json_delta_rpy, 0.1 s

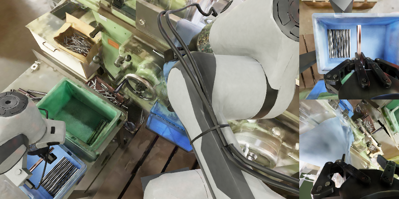R 350 -360 401, 48 2 -88, -1 100 2, 88. L 211 113 113, -13 15 -98, 76 65 0, 11. Camera 45 -143 848, 39 -18 -90, -21 -97 11

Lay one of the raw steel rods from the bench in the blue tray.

{"left": {"position": {"x": 0.1, "y": -0.1, "z": -12.3}, "grip": 0.00}}
